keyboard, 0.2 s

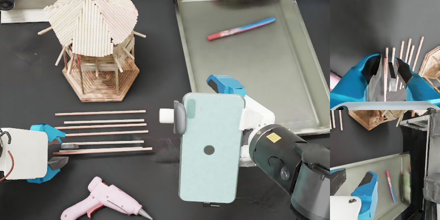R 144 551 284, -21 67 71, -3 -73 68, 40. L -114 662 208, 24 91 33, -9 -32 94, 3. Camera 697, 10 90 42, 99 -11 0

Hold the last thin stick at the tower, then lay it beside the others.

R> f1 L> f4 x3
